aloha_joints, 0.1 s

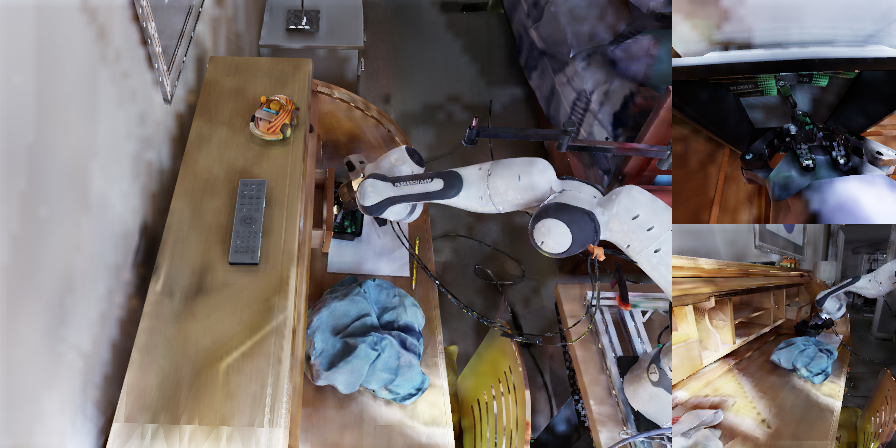R joints -46 75 20 -55 29 162 -67, 754 -487 35, 69 -4 -72, 6 100 1, 19. Camera 701 466 1209, 0 -62 -79, -100 -2 1
[-0.799, 1.306, 0.352, -0.963, 0.507, 2.823, -1.162, 0.22]

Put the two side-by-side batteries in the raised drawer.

[-0.818, 1.271, 0.367, -1.023, 0.518, 2.843, -1.184, 0.00]
